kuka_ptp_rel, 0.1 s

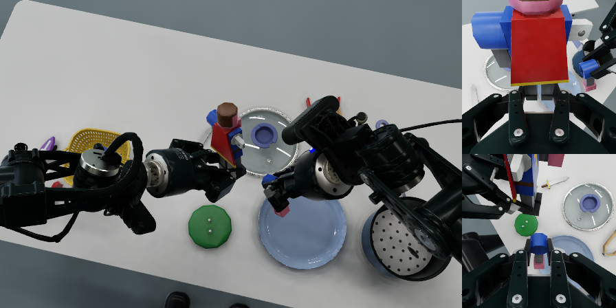R joints 99 -31 -6 80 -77 56 19, 376 -71 265, 3 42 -91, 80 -56 -24, 26. L joints -83 32 5 -100 -125 15 -19, 400 14 231, 39 -63 -67, -61 -73 32, 43. Camera 205 -28 992, 27 5 -96, 19 -98 0

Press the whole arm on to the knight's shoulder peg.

R: PTP_REL {A1 2.09, A2 1.95, A3 -0.12, A4 -4.03, A5 -0.27, A6 1.05, A7 3.40}
R: GRIP(0.0)
L: PTP_REL {A1 2.86, A2 -0.85, A3 -1.25, A4 -0.04, A5 -4.22, A6 -3.94, A7 -0.59}
L: GRIP(0.4)
